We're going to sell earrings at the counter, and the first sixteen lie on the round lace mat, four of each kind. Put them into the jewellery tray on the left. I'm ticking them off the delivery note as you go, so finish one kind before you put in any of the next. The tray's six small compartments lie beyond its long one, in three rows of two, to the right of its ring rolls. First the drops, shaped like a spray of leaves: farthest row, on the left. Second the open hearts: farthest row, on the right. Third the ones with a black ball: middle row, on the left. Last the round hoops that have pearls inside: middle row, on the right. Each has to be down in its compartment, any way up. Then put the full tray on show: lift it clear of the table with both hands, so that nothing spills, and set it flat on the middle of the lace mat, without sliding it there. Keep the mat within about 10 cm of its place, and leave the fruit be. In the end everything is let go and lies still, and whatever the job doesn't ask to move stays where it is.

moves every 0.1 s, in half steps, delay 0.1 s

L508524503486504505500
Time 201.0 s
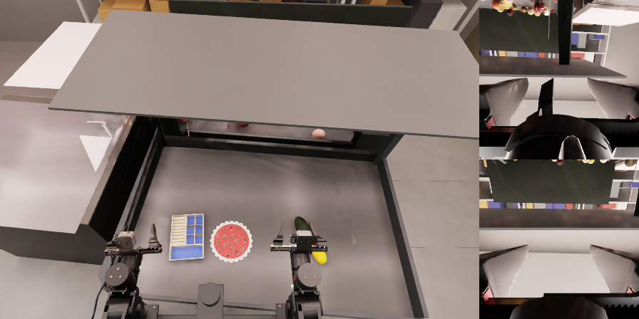C555 R549713337501505600400502501084 L423722336495510599400504495084

L514548505473508510500
L529574504452520522495
L542588504439528529495
L556588509433540537487
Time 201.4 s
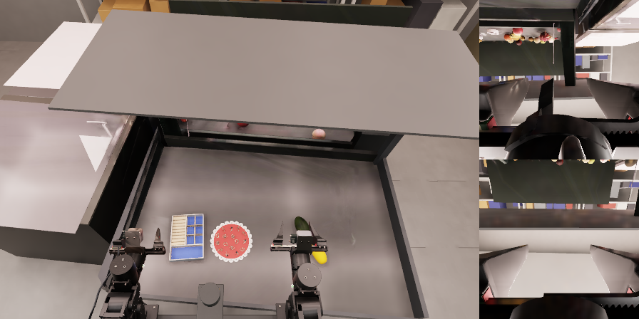C555 R549713337501505600400502501084 L426734336501534594400495503081

L558578513433546540489
L566570529439552542482
L574574537441558543487
L583586549447562541482
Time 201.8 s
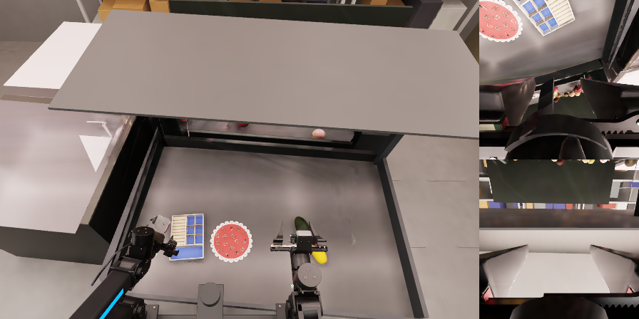C555 R549713337501505600400502501084 L438750340512575565410480539061

L590598557453564537488
L591610552459560532474
L590616544464558528479
L583626529469554525489
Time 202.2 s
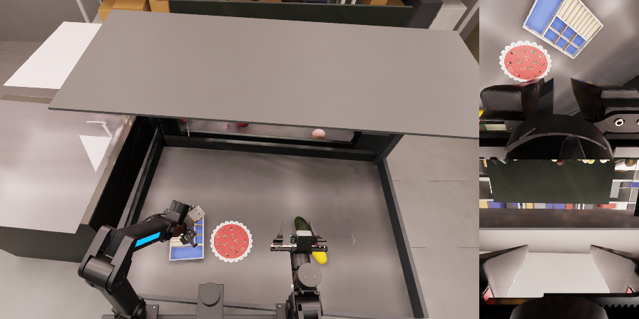C555 R549713337501505600400502501084 L455769352512593534438480576032

L577632520473550520500
L572638506474548518500
L568640498478546516500
L559640484479544515500
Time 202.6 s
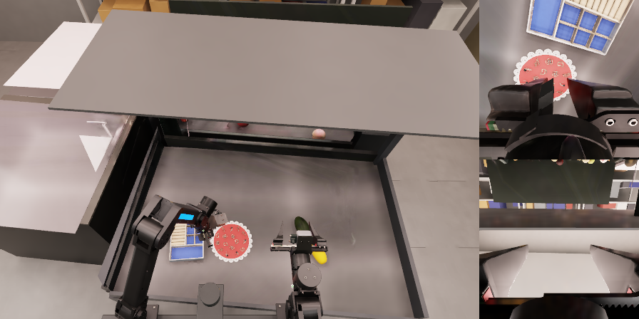C555 R549713337501505600400502501084 L471795357508598515467488594026

L551640475480540513500
L539622471482534511500
L529604467486530509500
L517574470488522506500
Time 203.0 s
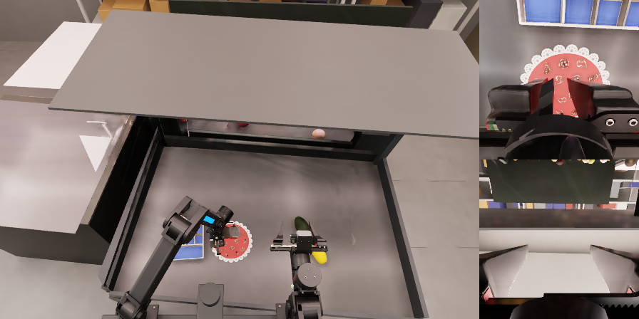C555 R549713337501505600400502501084 L481819356503600505491495599026

L509556472491516506500
L500532480492508504500
L496516482493504502500
L493510485493502502500
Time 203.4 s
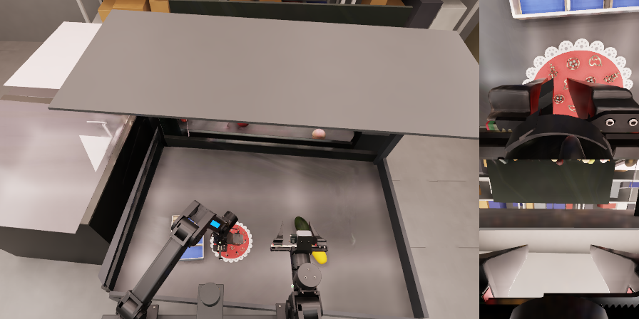C555 R549713337501505600400502501084 L483827354502600502499498600026

L493510485493502502500
L493510485493502502500
L491510481493502502500
L493508485
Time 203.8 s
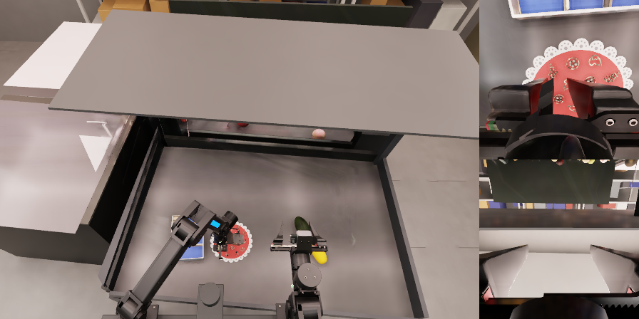C555 R549713337501505600400502501084 L483827354501600502500498600026

L497504490
L498504493
L498502496
hold
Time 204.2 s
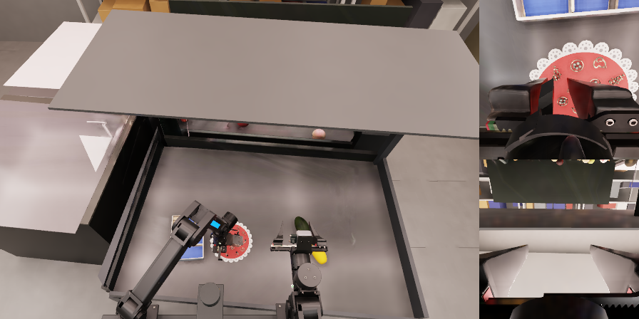C555 R549713337501505600400502501084 L483828352501600500500500600026

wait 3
L503522500
L504544498
L503544500
L505528504
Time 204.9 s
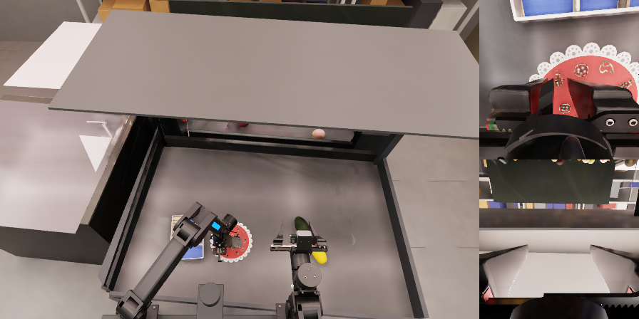C555 R549713337501505600400502501084 L482834351500600499500501600026

L507518508
L507520508
L505520506
L505518506505498496500
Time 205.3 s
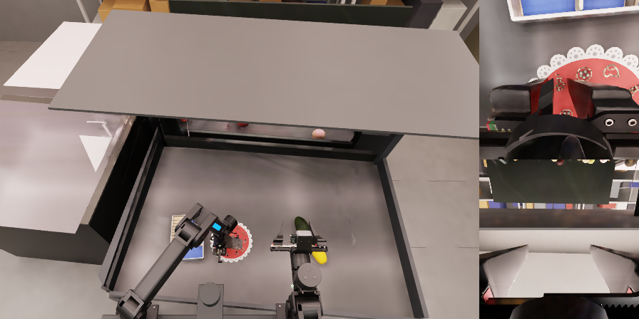C555 R549713337501505600400502501084 L482835351499600497500503600025

L507518508505498496500
L507518508505498496500
L505518506506498495500
L508518506508498496500
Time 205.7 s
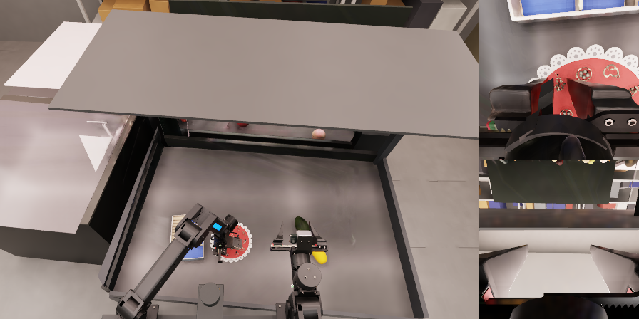C555 R549713337501505600400502501084 L482835351499600497500503600025

L508518506506500495500
L507518508506500495500
L507518508506500495500
L508518506506500495500
L506518505506500495500
L507518508506500495500
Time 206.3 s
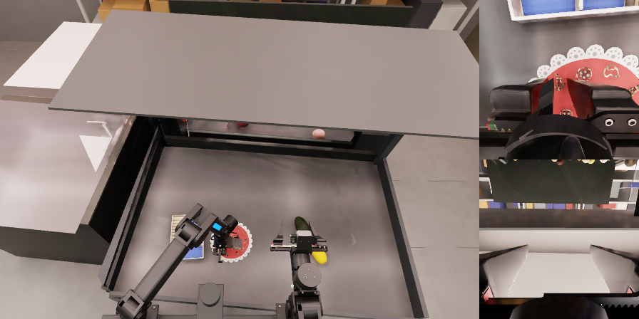C555 R549713337501505600400502501084 L482835351499600497500503600025

L507518508506500495500
L508504506506500495500
L507490508505500496500
L499492502
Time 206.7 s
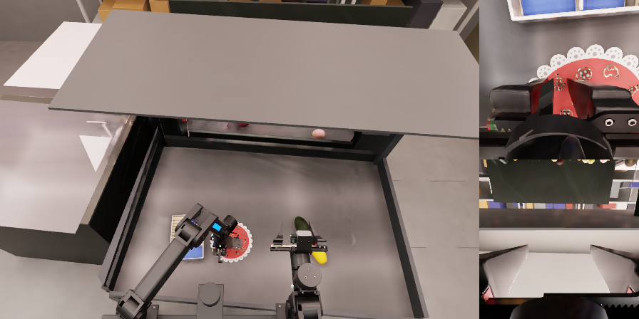C555 R549713337501505600400502501084 L482835351499600498500502600025

L491494496
L494498498
L501500506
L502504507
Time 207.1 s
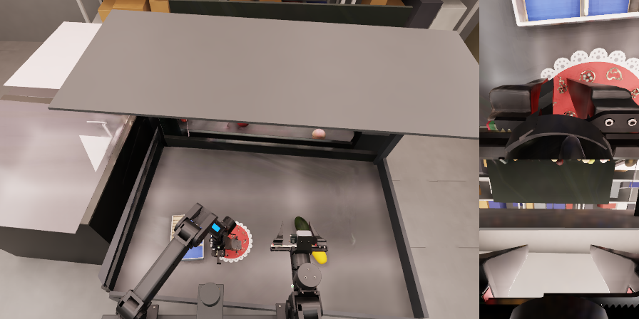C555 R549713337501505600400502501084 L481835350500600499500501600025

L502506504
L502506504503500500483
L502506504503498500483
L500506500501500498492
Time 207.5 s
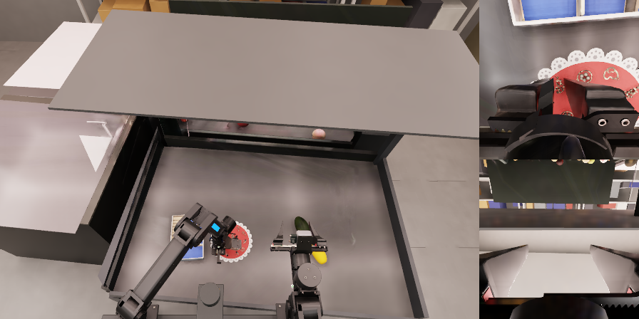C555 R549713337501505600400502501084 L481835351500600500500500600015

L501504498
L501506496
L501506496
L501494496498500499504
L501482496
L501466496
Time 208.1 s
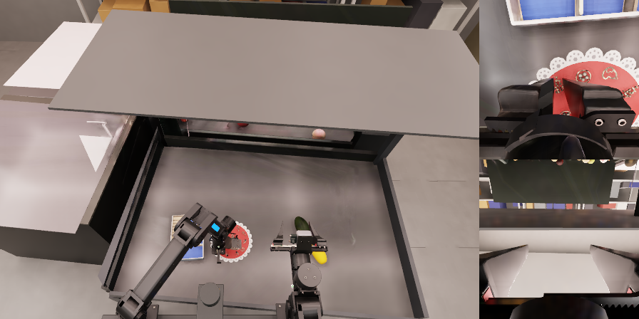C555 R549713337501505600400502501084 L481835351501600500500500600013

L502450504
L509458514
L508476513
L502488507
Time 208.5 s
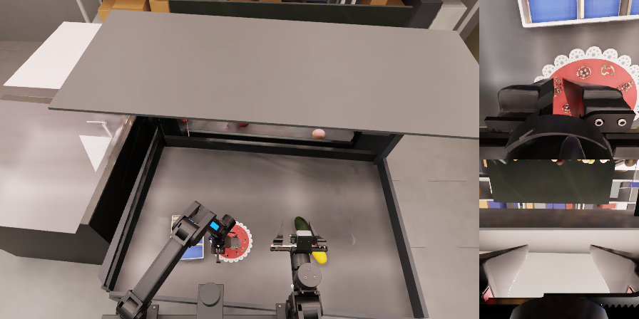C555 R549713337501505600400502501084 L481831350501600499500501600013

L502488507
L504488508
L506488509
L504490508
L504494505
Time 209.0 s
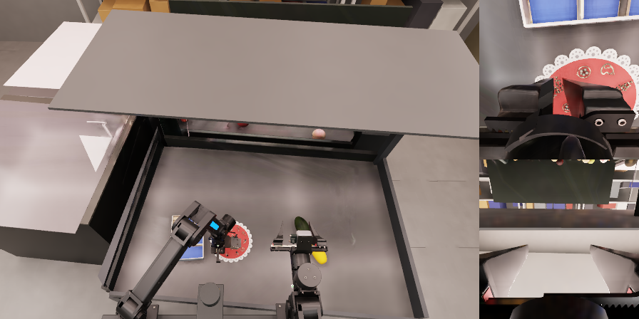C555 R549713337501505600400502501084 L481830350501600499500501600013

L502496504
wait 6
L487480510
L476460522
L442466554
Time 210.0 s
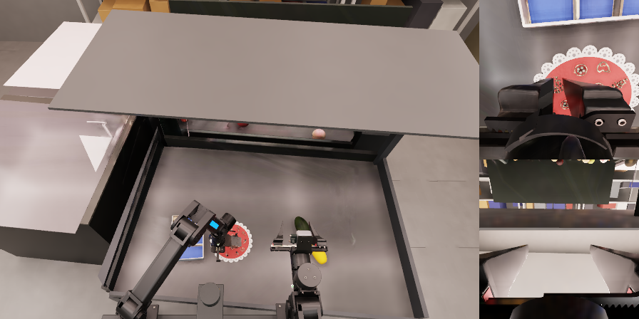C555 R549713337501505600400502501084 L480827352501600500500500600013

L413484577
L391498591
L388504594
L393510585496506502500
